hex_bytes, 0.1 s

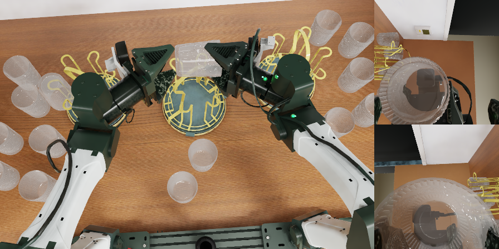R 40 593 364, -84 6 53, 3 100 -7, 77. L -48 573 344, 76 2 65, 1 -100 2, 93. Camera 903, -2 94 34, 100 2 0

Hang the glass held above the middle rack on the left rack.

7F97E280781C7FC7EA9D57E37F082F7FE7E77FF000
